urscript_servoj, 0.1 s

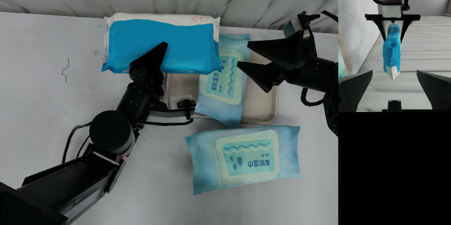R joints -1 136 85 38 -79 77, 507 -79 176, 18 98 0, 2 0 100, 83. L joints -21 124 49 74 -1 91, 501 77 170, 94 -33 -2, 2 -1 100, 47. Camera 268 41 712, 22 2 -97, 10 -100 0
servoj([-0.0146, 2.3695, 1.4885, 0.6667, -1.3724, 1.3367]) # right
rq_move(3) # right
servoj([-0.3685, 2.1660, 0.8604, 1.2829, -0.0122, 1.5856]) # left
rq_move(112) # left

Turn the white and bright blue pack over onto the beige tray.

servoj([-0.0146, 2.3701, 1.4890, 0.6662, -1.3724, 1.3335]) # right
rq_move(1) # right
servoj([-0.3734, 2.1695, 0.8629, 1.2957, -0.0344, 1.5829]) # left
rq_move(244) # left
